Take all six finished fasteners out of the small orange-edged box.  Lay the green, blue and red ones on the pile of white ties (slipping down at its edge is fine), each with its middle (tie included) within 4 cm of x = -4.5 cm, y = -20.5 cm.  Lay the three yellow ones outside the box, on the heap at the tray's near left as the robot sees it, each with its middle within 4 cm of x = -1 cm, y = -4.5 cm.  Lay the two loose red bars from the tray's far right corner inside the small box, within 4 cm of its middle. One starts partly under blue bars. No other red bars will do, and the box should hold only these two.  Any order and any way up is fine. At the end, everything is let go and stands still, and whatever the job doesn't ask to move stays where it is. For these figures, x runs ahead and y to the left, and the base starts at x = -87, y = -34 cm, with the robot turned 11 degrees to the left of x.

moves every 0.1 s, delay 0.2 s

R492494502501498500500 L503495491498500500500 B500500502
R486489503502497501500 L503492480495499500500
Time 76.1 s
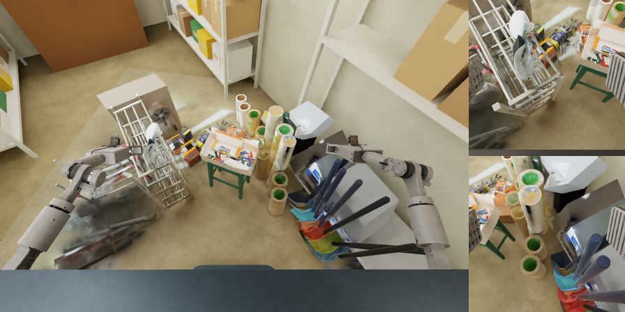C556 R607682385498568573600501501082e611628251 L397684386504568573600498496082e390627251 E500558

R474479506503493502500 L509484468492499500500
R466472508504490502500e513497506 L512480458490498500500e483496489
R458464510506489502500 L516474454490498500500e478496492
R452459511506487502500 L515474450488500502500
R449458512506486502500 L517472451488499500500
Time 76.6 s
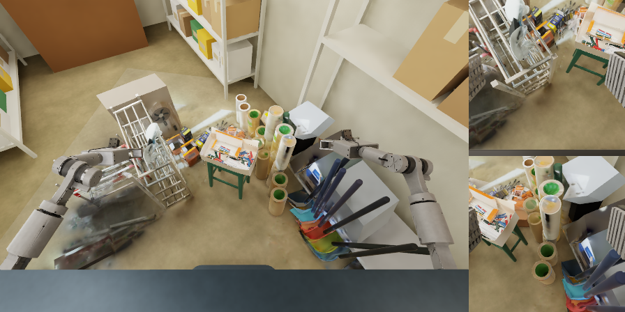C556 R594672387488565575599503513082e614627253 L404675372503577564600498497081e388627249 E500558

R450457512507487502500 L517472452488499500500e496499509
R450457512507487503500 L516475457490499500500e492498514
R449457512506486503500 L513477462491499501500
R449457513506486502500 L510484472493499500500
R449457513507487502500 L508488483496499499500e496498511
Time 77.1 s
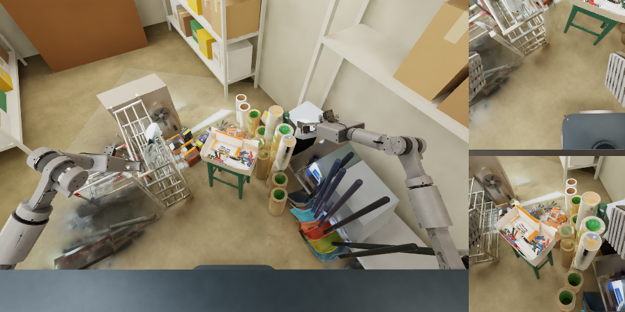C556 R567651393465555576592505539082e618625263 L411661346500589546600501498081e385626252 E500558

R449456512507487503500 L502495491e487497507
R449457512506487503500 L498499498
R450457513506487503500 L497501499
R449456513507487503500 L498501499
R460465510505490502500 L498502499e489497502
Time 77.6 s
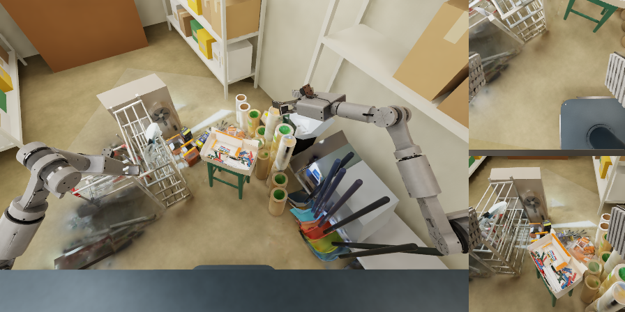C556 R539628398444545570579503561082e617621280 L414657340500591541600500498081e384625256 E500558

R470474508504492502500 Le487496503
R479481507503494501500 L498500500
R485486505502496501500
R492491504
R498497503
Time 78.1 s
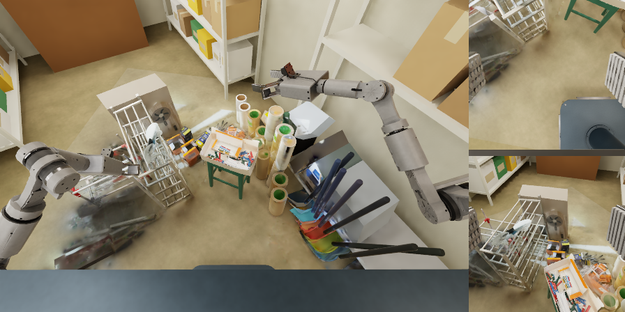C556 R522614401432538562567500574082e614615294 L414657340500591541600500499081e381625257 E500558

R501499502
hold
hold
hold
hold
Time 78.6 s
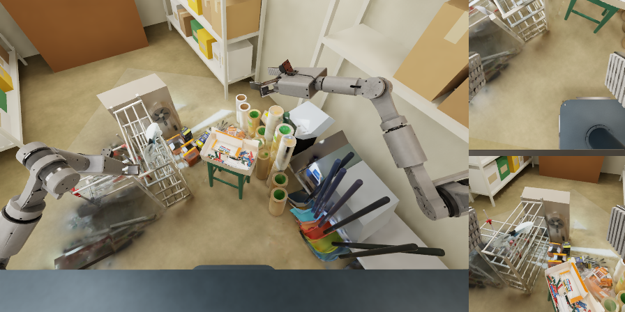C556 R520613402431538561566500575082e614614295 L414657340500591541600500499081e381625258 E500558

hold
B505499496
B510498493
B515498490
B518497490
B518497488
B518497487
B518497487
B518497488
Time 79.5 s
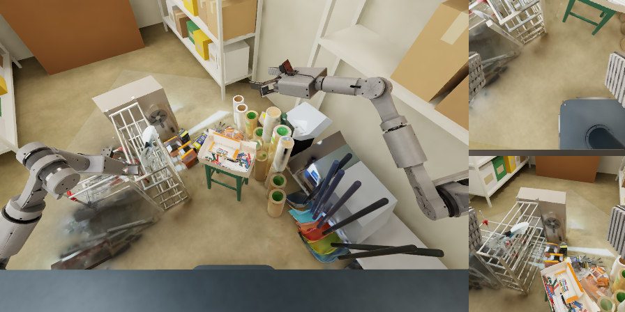C556 R520613403431538562567500574082e613614295 L413657342501591541600500498081e380625260 E500558

B518497488
B518497488
B518497488
B518497487
B518497487
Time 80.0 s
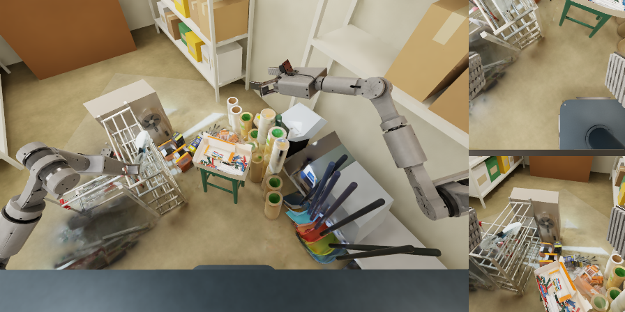C556 R518613404431538562567500575082e611614297 L411657342500591541600500499081e379625260 E500558

B518496487
B518496488
B518496488
B518497488
B518497488
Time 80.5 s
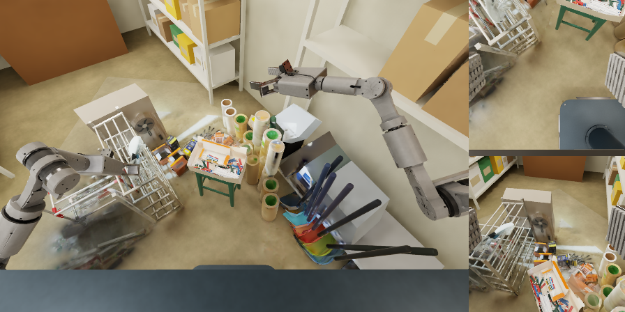C556 R519611405431538562566500575082e612612298 L412656343500591541600500499081e379623261 E500558

B518497487
B518497487
B518497487
B518497488
B518497488
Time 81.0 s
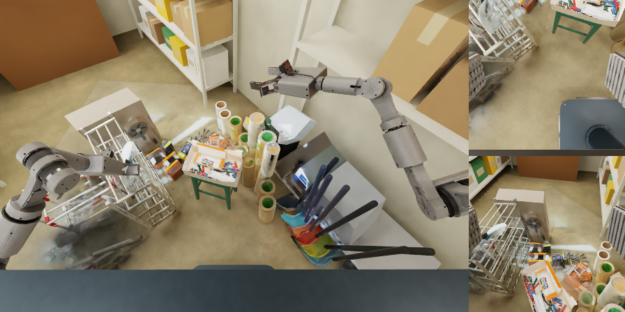C557 R520616402430538560565500576082e615617297 L414660339500591541600500501081e383628256 E500558

B518497488
B518497487
B519497487
B519497487
B519497487
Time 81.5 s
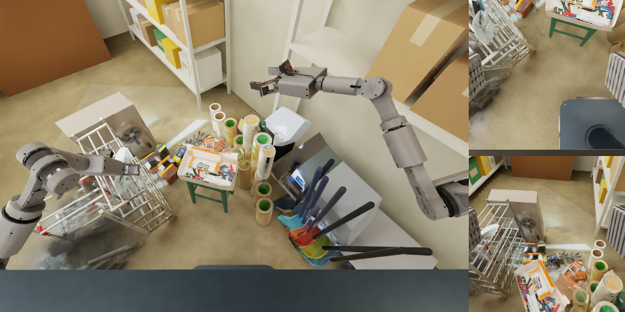C556 R516615403430538561566500575082e611616297 L410659340500591541600500500081e378627258 E500558

B518497488
B518497488
B518497488
B518497488
B518497488
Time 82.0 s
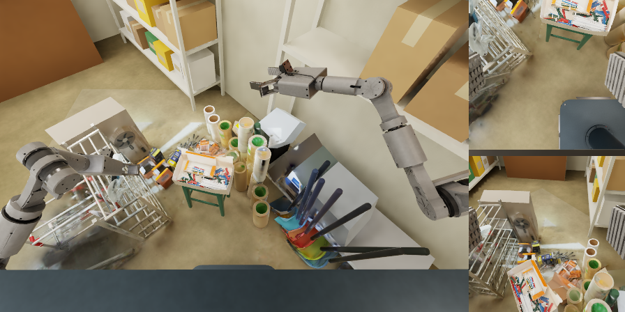C556 R520615402431538561566500575082e614616296 L414659340500591541600500500081e382627258 E500558

B518496487
B518496487
B518496487
B518497488
B518497488
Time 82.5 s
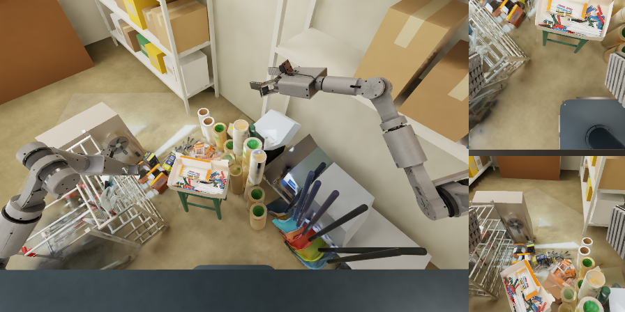C557 R512617399430538561566500575082e607619294 L406662336500591541600500500081e374629253 E500558

B518497488
B518497488
B518497487
B518497487
B519497487
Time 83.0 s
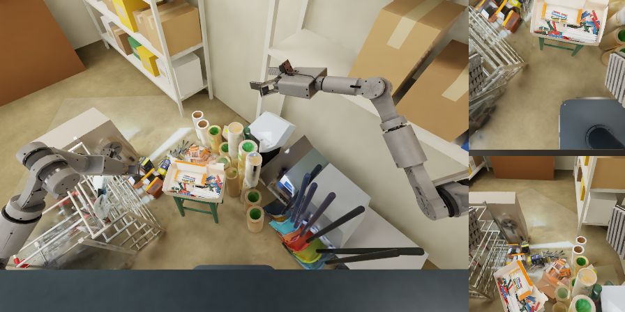C555 R519612404431538561566500575082e613613297 L413657342500591541600500499081e380624259 E500558

B519497488
B519497488
B518497488
B518497487
B518497487
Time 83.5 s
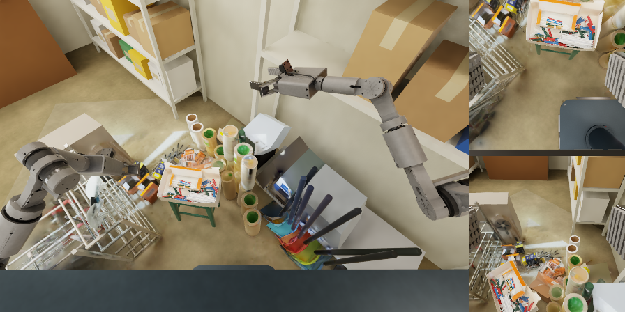C556 R520614402431538562567500575082e613615296 L413658341500591541600500499081e380626259 E500558

B518497487
B518497487
B518497487
B518497488
B518497488
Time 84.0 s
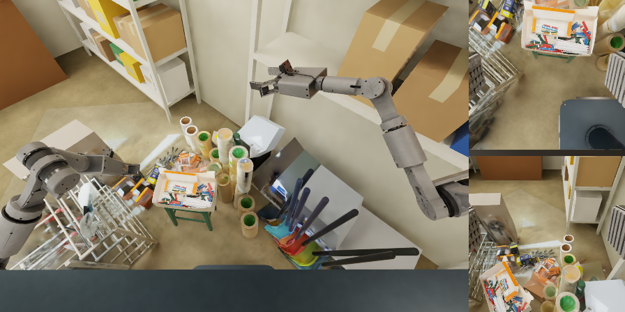C557 R515616399430538561566500575082e610617294 L409660337500591541600500500081e378628254 E500558

B518497488
B518497488
B518497487
B519497487
B519497487
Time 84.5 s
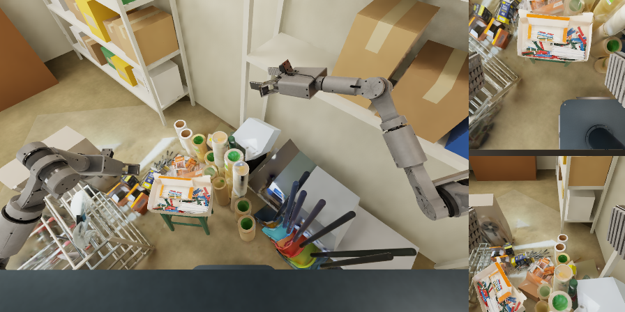C556 R522617406430538561566500575082e616618301 L415661343500591541600500500081e384629261 E500558

B519497488
B518497488
B518497488
B518497488
B518497487
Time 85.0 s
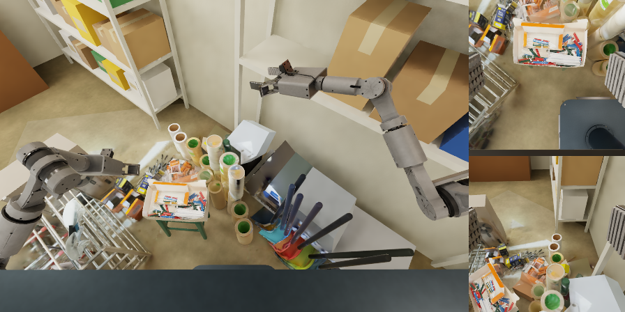C556 R516614399430538560565500576082e611615294 L410658335499591541600500501081e379626252 E500558

B518497487
B518497487
B518497488
B518497488
B518497488
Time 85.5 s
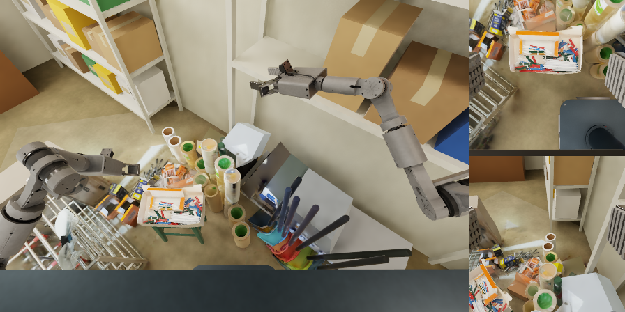C556 R516613402431538562567500575082e609614295 L409657340500591541600500499081e376625258 E500558

B518497487
B518497487
B519497487
B514498491
B509499495
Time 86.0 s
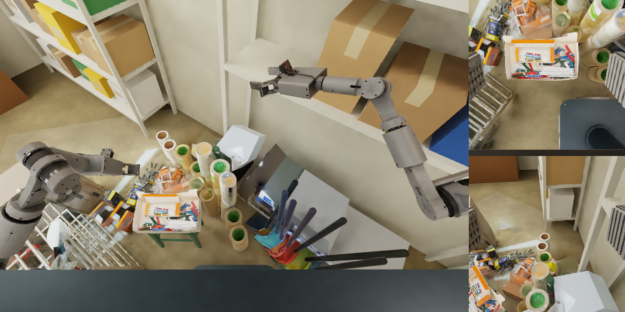C556 R517613405430538561566500576082e611615300 L411658342500591541600500501081e379625259 E500558

hold
hold
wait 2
R500507500e499507500 L500507500e499507499
R499514500e499514500 L500514500e500514499
R500519500e499517499 L500518500e500517498
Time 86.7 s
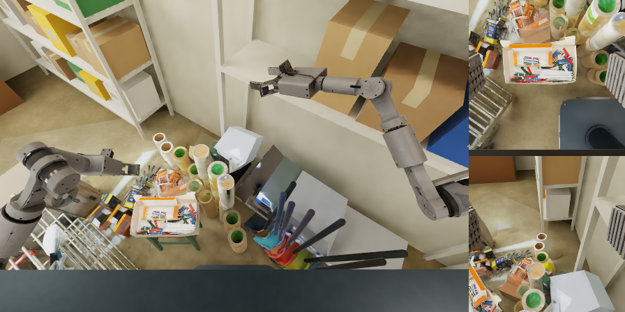C557 R520612400431537562566500575082e613614294 L413657338500591541600500499081e381625256 E500558

R500517500e500518501 L499518499e500518500
R500519500e500520501 L500519500e499520501
R500518500e500519500 L500518500e500519500
R500518500e500518500 L500518500e500518500
R500518500e500518500 L500518500e500518500
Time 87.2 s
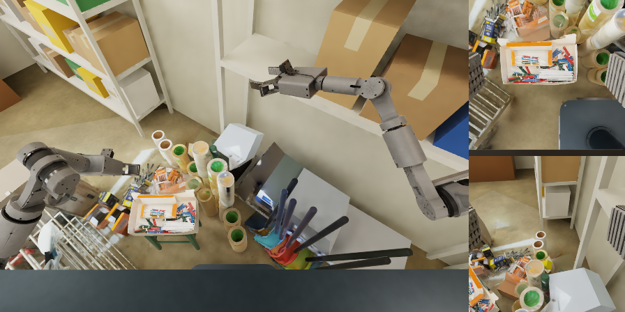C557 R514619405430538561565499576082e609620299 L408663340500591541600500501081e377631257 E500558

R500518500e500518500 L500518500e500518500
R500518500e500518500 L500518500e500518500
R500518500e500518500 L500518500e500518500
R500518500e500518500 L500518500e500518500
R500518500e500518500 L500518500e500518500
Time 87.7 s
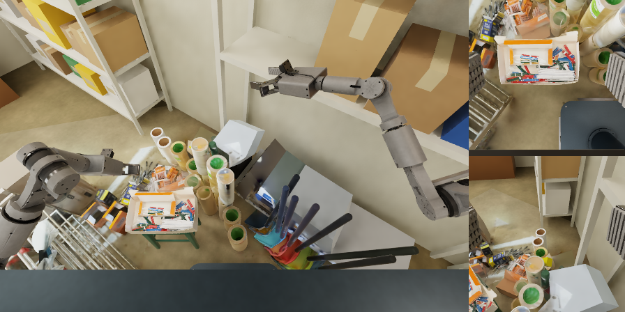C556 R518615401430538561566499575082e612616295 L412660338500591541600500500081e380627255 E500558

R500518500e500518500 L500518500e500518500
R500518500e500518500 L500518500e500518500
R500518500e500518500 L500518500e500518500
R500518500e500518500 L500518500e500518500
R500518500e500518500 L500518500e500518500
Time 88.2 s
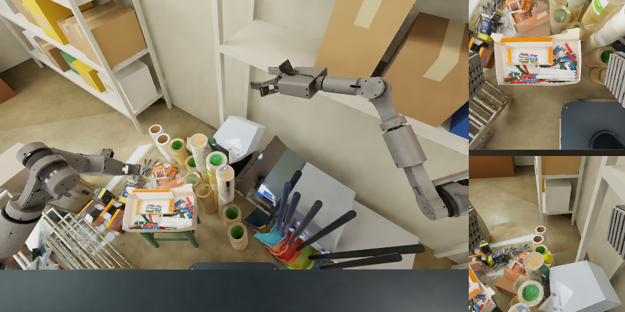C556 R521615403431538562567499575082e614617296 L414660341501591541600500499081e381627258 E500558

R500518500e500518500 L500518500e500518500
R500518500e500518500 L500518500e500518500
R500518500e500518500 L500518500e500518500
R500518500e500518500 L500518500e500518500
R500518500e500518500 L500518500e500519500
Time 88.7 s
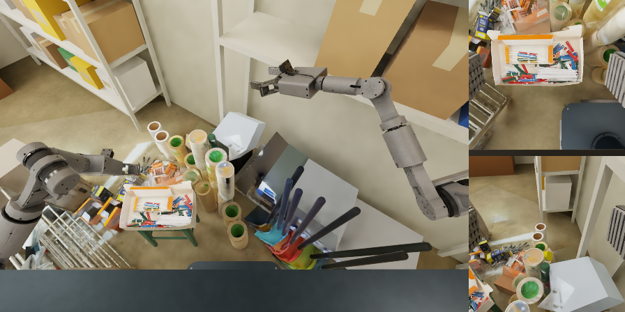C557 R518614402430538561566499576082e612615296 L412658338500591541600500501081e380626255 E500558

R500518500e500518500 L500518500e500518500
R500518500e500518500 L500519500e500518500
R500518500e500518500 L500518500e500518500
R500518500e500518500 L500518500e500518500
R500518500e500518500 L500518500e500518500
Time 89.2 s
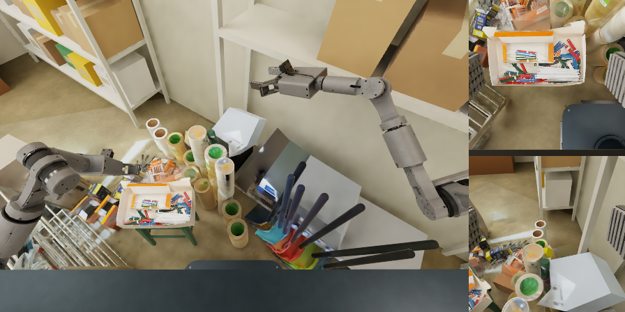C557 R518617405430538561566499575082e612618299 L412661342500591541600500500081e380629260 E500558

R500518500e500518500 L500518500e500518500
R500518500e500518500 L500518500e500518500
R500519500e500518500 L500518500e500518500
R500519500e500518500 L500518500e500519500
R500518500e500518500 L500518500e500518499
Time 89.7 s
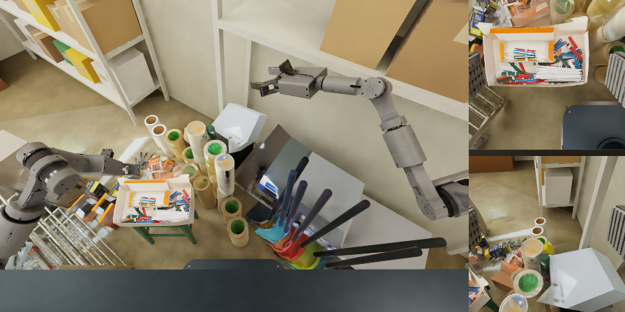C555 R514614406430538560565499576082e609615301 L408659342500591541600500501081e377626259 E500558

R500518500e500518500 L500518500e500518499
R500518500e500518500 L500518500e499518500
R500518500e500519500 L500518500e499519500
R500518500e500518500 L500518500e500519500
R500518500e500518500 L500518500e500518499
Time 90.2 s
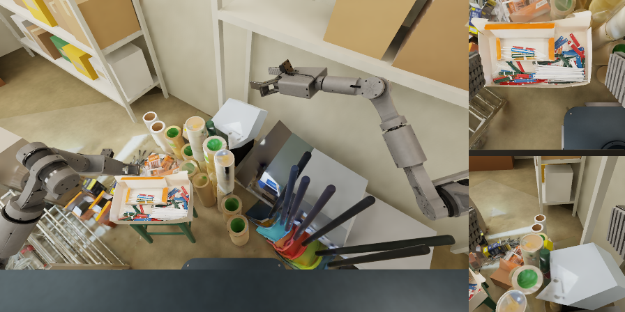C556 R519614402431538561566499575082e613615296 L413658339500591541600500500081e380625257 E500558

R500518500e500518500 L500519500e500518499
R500518500e500518500 L500518500e500518500
R500518500e500518500 L500518500e500518500
R500518500e500518500 L500518500e500518500
R500518500e500518500 L499518500e500518500
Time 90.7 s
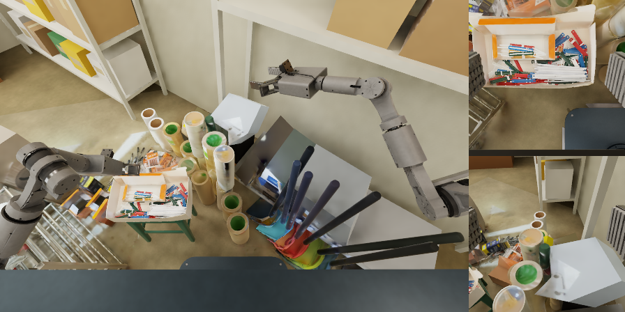C556 R518614402431538562566499575082e611616295 L411659340500591541600500499081e378626258 E500558

R500518500e500518500 L500518500e500519500
R500518500e500518500 L500518500e500518500
R500518500e500518500 L500518500e499518500
R500518500e500518500 L500518500e500518500
R500518500e500518500 L500518500e500519500
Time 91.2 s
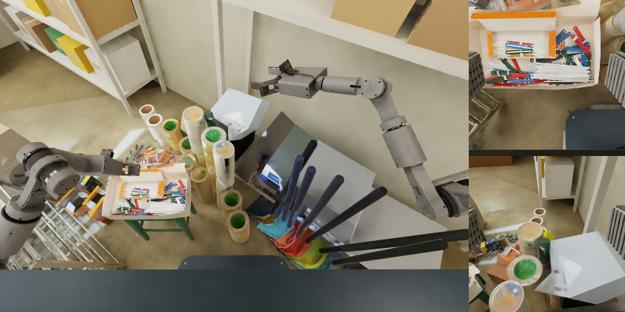C556 R519615400431538562566499575082e612616294 L412659338500591541600500499081e379627255 E500558

R500518500e500518500 L500518500e500518499
R500518500e500518500 L500518500e500518499
R500518500e500518500 L500518500e500518500
R500512500e500513500 L499512500e499513500
R500507500e500507500 L500506500e500507500
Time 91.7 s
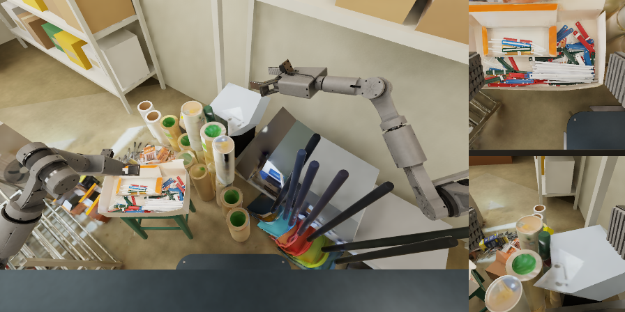C557 R518616400430538561566499575082e612617294 L412660336500591541600500500081e380627254 E500558

R500504500e500504500 L500503500e500504500
R500503500e500504501 L500503500e500505501
R500503500e500505502 L500503500e499506502
R500503500e500504501 L500504500e499505501
R500503500e500503501 L500503500e500504500
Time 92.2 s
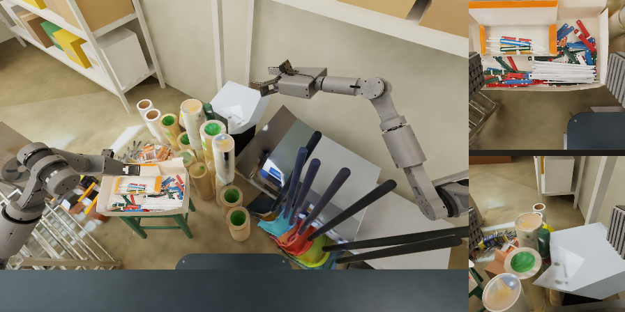C557 R514614398430538561566499575082e608615292 L408658334500591541600500500081e376625252 E500558

R500503500e500504501 L500503500e500505501
R500503500e500505502 L499503500e500506501
R500503500e500504501 L500503500e500505500
R500503500e500503501 L500503500e500504500
R500503500e500504501 L500503500e500504501
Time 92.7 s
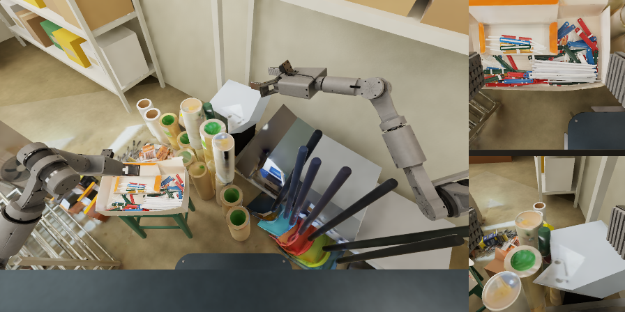C556 R519617402430538561566499575082e613618296 L413661339500591541600500500081e381629256 E500558

R500503500e500505501 L500503500e499505502
R500503500e500505502 L500503500e500506502
R500503500e500505501 L500503500e500505500
R500503500e500503501 L500503500e500504500
R500502500e501503501 L500502500e499504501
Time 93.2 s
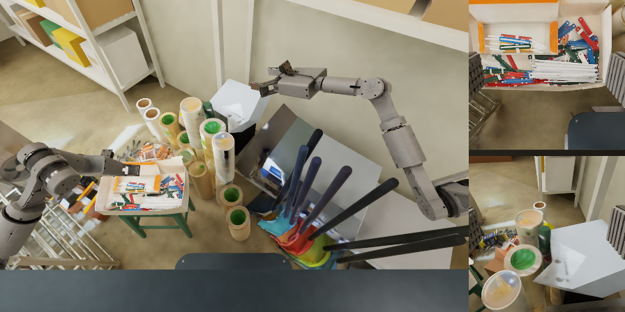C556 R519617402430538561566499575082e613618296 L413661339500591541600500500081e381628256 E500558

Re500503502 Le500504502
Re500503502 Le500504502
Re500503502 Le500504502
Re500503502 Le500504502
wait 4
L496508502499506501460
L494515503498512502460
L488523505497518505460
L485529508496524506465
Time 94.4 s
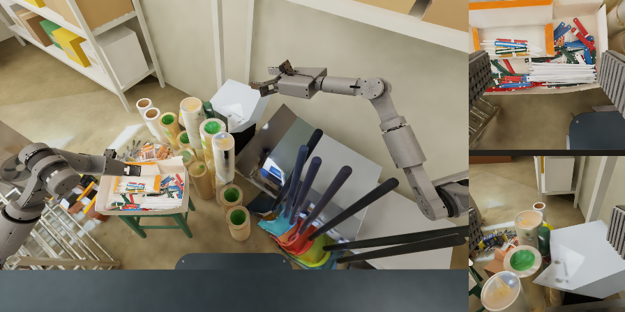C556 R519617402430537561566499575082e613618296 L413663340502591540600500493063e378627256 E500558

L482533508495526506485
L481533509495526506500
L482533509495526506500
L482533509495526507500
L483532509495526507500
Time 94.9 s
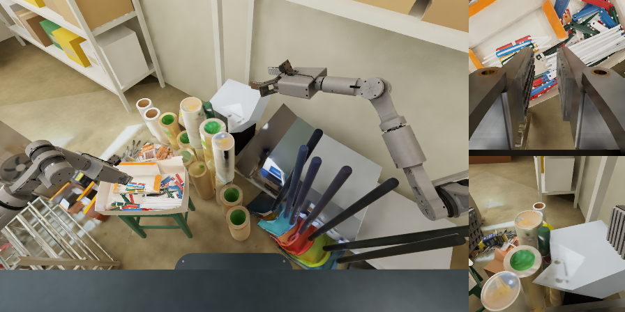C556 R519617402430537561566499575082e613618296 L406680343509595530586508449016e362621259 E500558

L483532510495526506500
L484532510496526506500
L483532510496526506500
L484533510495526506500
L484532510495526506500
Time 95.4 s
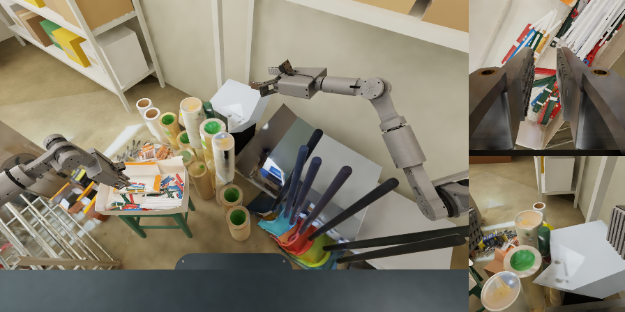C556 R519617402430537561566499575082e613618296 L398697348510598516549509413016e354614271 E500558

L486532510495525506500
L487533510496523505500
L494527509498513503500
L500521506499503501500
L502515505
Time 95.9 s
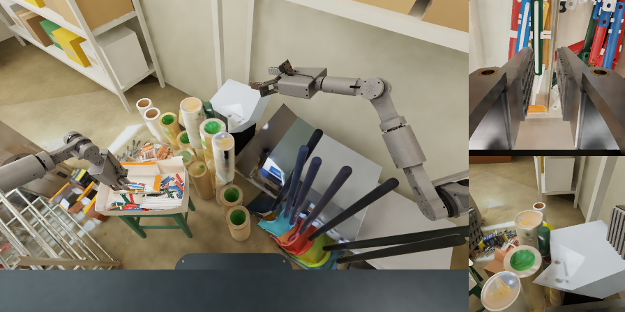C556 R519617402430537561566499575082e613618296 L389714353504600505506504400016e357610284 E500558

L500511504
L501506503
L501502500
hold
hold
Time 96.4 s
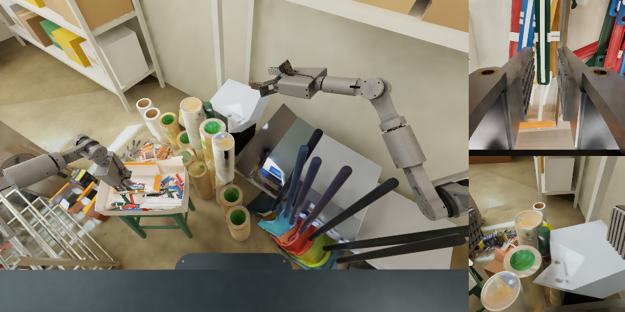C556 R519617402430537561566499575082e613618296 L389720355503600504504504400016e362612287 E500558

hold
L501503501
L501504501
L501505500
L502505501
L502505501
L502504501
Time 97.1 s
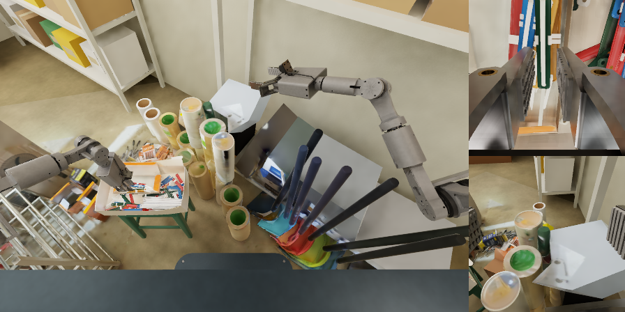C556 R519617402430537561566499575082e613618296 L390722355503600504504504400016e363612288 E500558

L501505500
L501505501
L502505501500499500500
L502505501
L502505500
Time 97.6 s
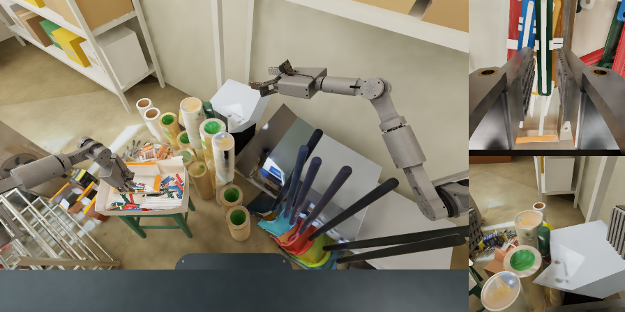C556 R519617402430537561566499575082e613618296 L391724355504600504504504400016e365613288 E500558

L502504500
L501503501
L500502501
L500502500
L501502500
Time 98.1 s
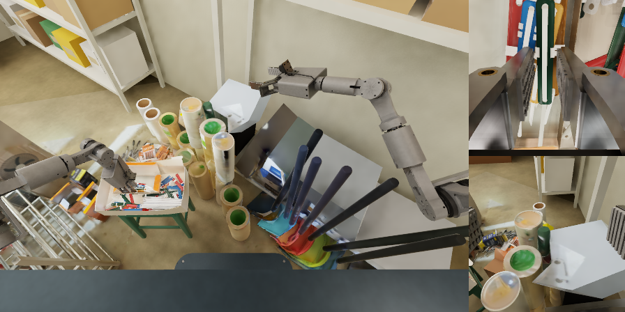C556 R519617402430537561566499575082e613618296 L391726356504600504505504400016e366613289 E500558

L500502500
L500502500
L500500500
hold
hold
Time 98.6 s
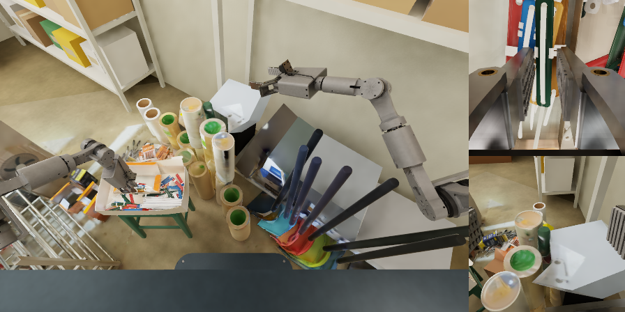C556 R519617402430537561566499575082e613618296 L391726356504600504505504400016e367613289 E500558

hold
L500501500
hold
L500501501500500500490
L500501501500500500490
L500501501500500500494
hold
L500498500500500499500
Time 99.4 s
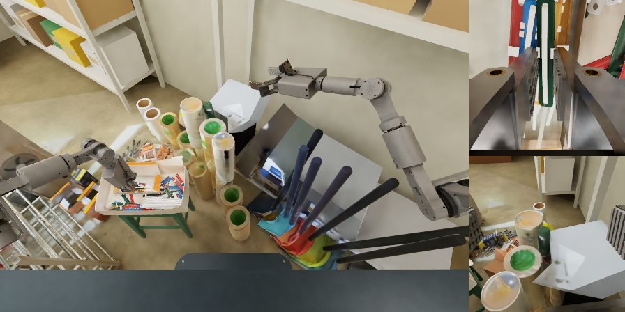C556 R519617402430537561566499575082e613618296 L392726356504600504505504400011e367613289 E500558

L500495499500500497500
L501491499500500489490
L502487500500500483490
L504486500500499486504
L507487501500499491500
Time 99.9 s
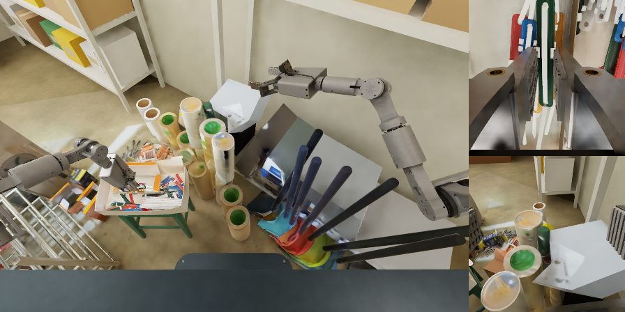C556 R519617402430537561566499575082e613618296 L394724356516599504504503400011e364612288 E500558

L507481500500500497500
L505474500500500502490
L502484500
L499497500500500500504
hold
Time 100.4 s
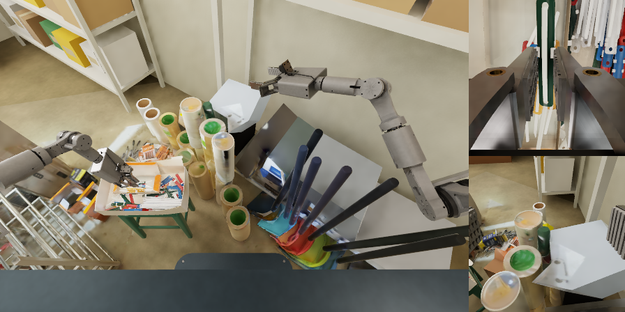C556 R519617402430537561566499575082e613618296 L398713356525597504505503400011e358610286 E500558

hold
hold
L500500501500500500490
L511501487500500501490
L522502472500501502504
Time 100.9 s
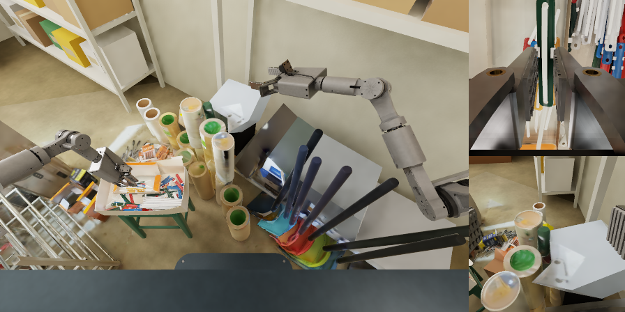C556 R519617402430537561566499575082e613618296 L397713356525597504505503400011e357610285 E500558

L536506467498504506500
L546508470497506509500
L552509474497507511500
L552509477497508512490
L537517486498506507490
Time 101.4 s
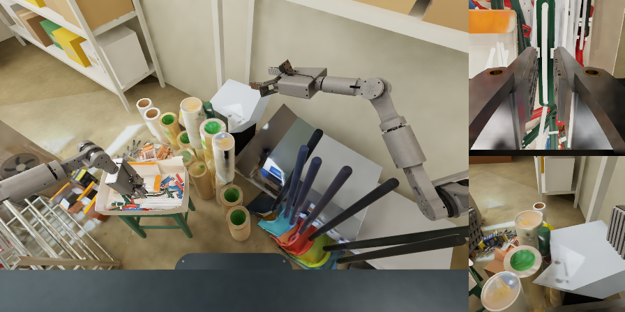C556 R519617402430537561566499575082e613618296 L411716342514599500501500400011e363615281 E500558

L520524494499503503504
L506520497
L503515498
L502508500500500499514
L500502500500500500508
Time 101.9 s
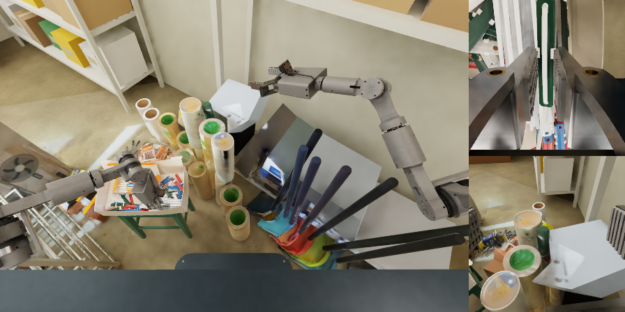C556 R519617402430537561566499575082e613618296 L424725336503600496494496400011e377619285 E500558

L499500500500500500506
hold
hold
hold
hold
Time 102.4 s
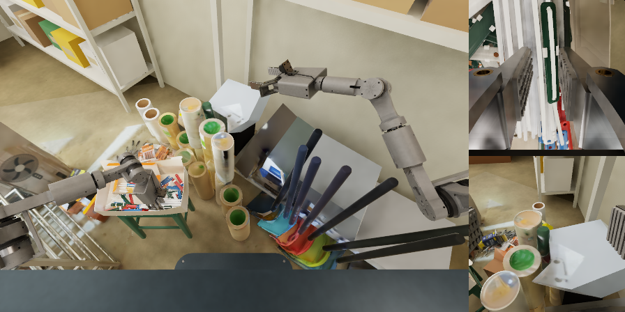C556 R519617402430537561566499575082e613618296 L424726337504600497494497400019e377620285 E500558

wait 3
L498485502
L495469503501500500500
L478473515507500500500
L463483524511500500500
L454492526513499501500
L454497527515500500500
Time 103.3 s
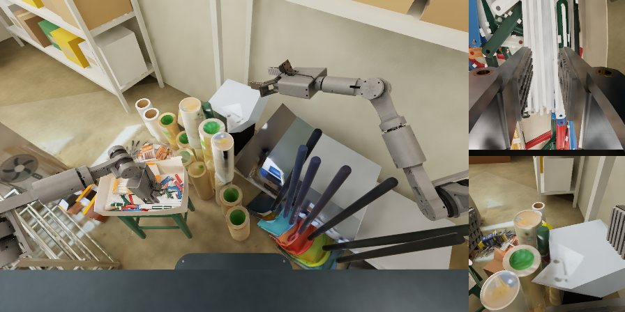C556 R519617402430537561566499575082e613618296 L420716341505600503493504400019e370618283 E500558

L457504525516501499500
L460509524517501500500
L478514515509500500500
L494517507
L499514507
